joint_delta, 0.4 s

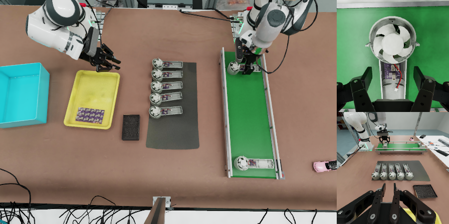R joints 21 -14 3 -150 70 135 -119, 387 -214 238, 1 75 -66, 100 -2 0, 29. L joints -20 -18 4 -172 4 154 70, 299 429 92, 1 0 -100, -100 4 -1, 71. Camera 885 23 1039, -32 0 -95, -2 100 1

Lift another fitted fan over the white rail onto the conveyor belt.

R500500500500500500500501 L495389494524492358493501
